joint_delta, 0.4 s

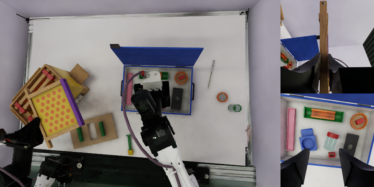R joints 29 90 83 -44 14 16, 369 -150 193, 66 6 -75, 11 -99 1, 60. L joints -15 26 32 -1 -7 -89, 256 226 339, 99 -12 7, -7 -1 100, 14. Camera 327 -194 896, 5 13 -99, 4 -99 -13

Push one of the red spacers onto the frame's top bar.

R498482484487486502499 L500500500500500500486
